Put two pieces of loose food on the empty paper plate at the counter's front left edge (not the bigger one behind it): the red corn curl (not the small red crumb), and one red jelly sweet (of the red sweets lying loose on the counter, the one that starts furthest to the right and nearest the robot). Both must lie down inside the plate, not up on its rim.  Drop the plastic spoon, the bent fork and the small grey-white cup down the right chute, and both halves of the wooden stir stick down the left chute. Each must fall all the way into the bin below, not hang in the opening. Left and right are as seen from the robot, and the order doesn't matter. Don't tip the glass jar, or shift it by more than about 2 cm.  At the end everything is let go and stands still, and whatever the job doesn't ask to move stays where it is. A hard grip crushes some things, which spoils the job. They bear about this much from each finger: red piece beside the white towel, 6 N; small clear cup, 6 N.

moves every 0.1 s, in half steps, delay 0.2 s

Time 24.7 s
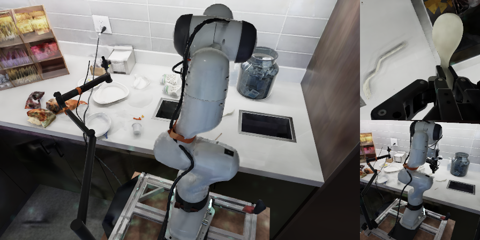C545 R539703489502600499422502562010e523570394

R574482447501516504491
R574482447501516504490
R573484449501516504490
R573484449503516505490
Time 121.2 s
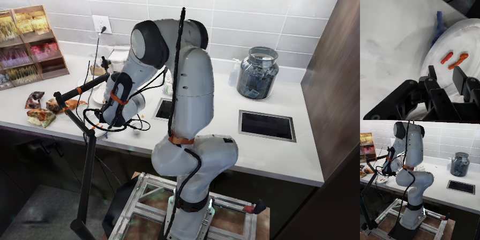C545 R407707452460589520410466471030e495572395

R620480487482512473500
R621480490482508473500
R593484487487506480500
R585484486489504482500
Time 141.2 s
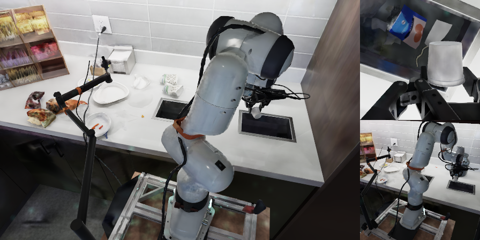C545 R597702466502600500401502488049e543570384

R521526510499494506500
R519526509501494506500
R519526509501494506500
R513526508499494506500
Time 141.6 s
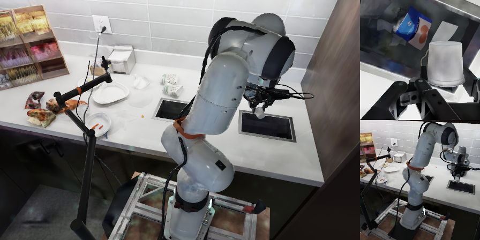C545 R602703466503600500401503487049e545571385

R507526507499494506500
R503526507499494506500
R501526504499494506500
R501526504499494506500
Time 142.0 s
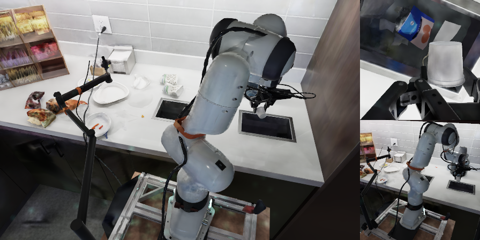C545 R604703466503600500401503487049e545572385

R501524504499494506500
R503522505501496506500
R501518504501496506500
R502516502501496504500
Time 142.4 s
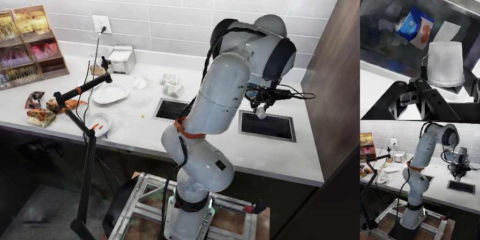C545 R604704467502600499401502486049e546573386

R502514502501496504500
R500514502
R500514502
R500514502
R500514502
R500514502
R502512502
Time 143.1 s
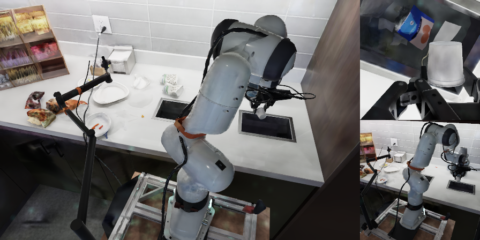C545 R604704467502600499401502486049e546573386

R501510504
R501506504
R501502504
hold
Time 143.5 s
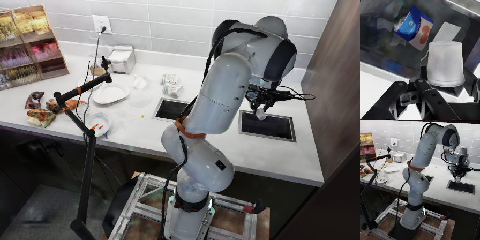C545 R604706466501600499401501484049e547574387

hold
hold
hold
R500500502502502502525
R500500502502502502525
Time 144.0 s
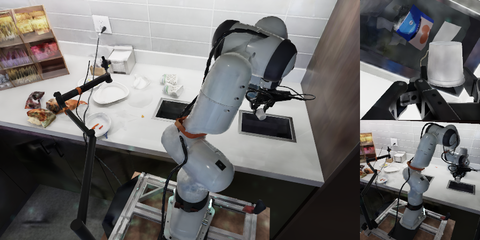C545 R604706467501600499401501484049e547574387

R500500502500500502522
R498500502500500500513
R498478502500500500505
R496456501
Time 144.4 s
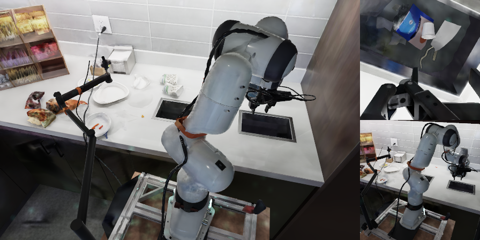C545 R604706467500600500401500485072e547574387

R496434499
R492418497
R491430494
R487452492
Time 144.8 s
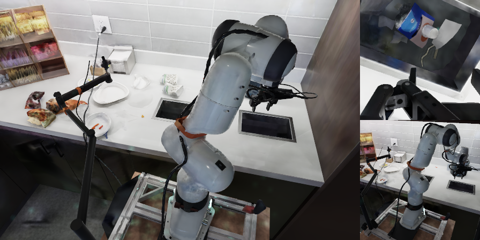C545 R605702468500600500401500485074e547573386

R487474490
R487488490
R487494490
R487494490
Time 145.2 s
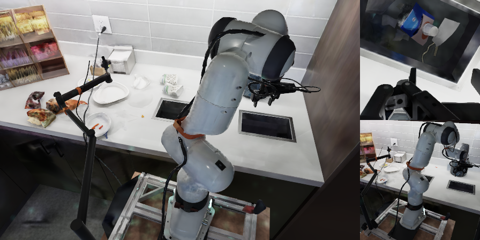C545 R605695468501600500401501485074e544571384

R487494490
R487494490
R487494490
R489494490
R491492490
R493492493
R495494495
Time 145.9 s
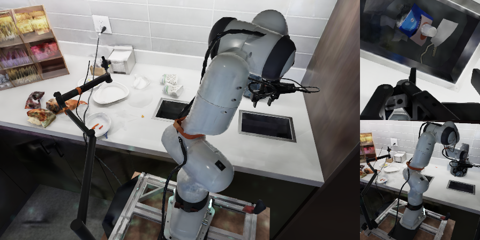C545 R605696468500600500401500485074e544571384

R496496497
R496498497
hold
hold
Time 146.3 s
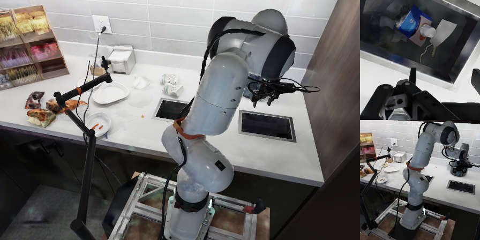C545 R604695467500600500401500485074e544570383

hold
hold
hold
hold
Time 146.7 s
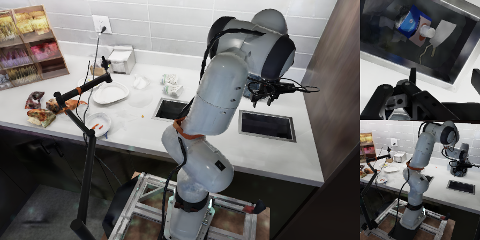C545 R604695467500600500401500485074e544570383

hold
hold
hold
hold
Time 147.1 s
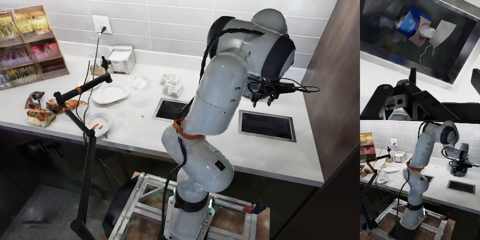C545 R604695467500600500401500485074e543570383

hold
hold
hold
hold
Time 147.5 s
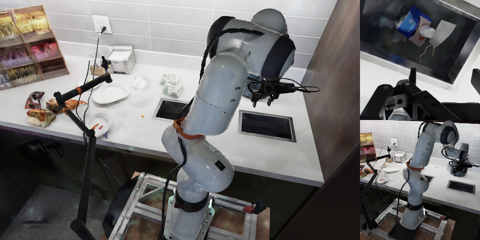C545 R604695467500600500401500485074e543570383

done
